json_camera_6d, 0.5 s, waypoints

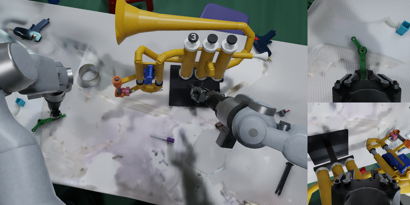R 130 -48 856, -35 -36 87, -89 -16 -42, 41. L -416 63 1102, -32 49 81, -34 -86 38, 16. Camera 1046, 0 -42 -91
{"right": {"position": [0.130, -0.048, 0.856], "rotation": [-0.291, 0.920, 0.263, -0.891, -0.160, -0.424], "gripper": 0.041}, "left": {"position": [-0.416, 0.063, 1.102], "rotation": [-0.887, 0.150, -0.437, -0.335, -0.860, 0.384], "gripper": 0.016}}

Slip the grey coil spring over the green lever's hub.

{"right": {"position": [0.304, -0.010, 0.932], "rotation": [-0.038, 0.967, 0.251, -0.965, 0.029, -0.259], "gripper": 0.043}, "left": {"position": [-0.416, 0.063, 1.102], "rotation": [-0.887, 0.150, -0.437, -0.335, -0.860, 0.384], "gripper": 0.000}}
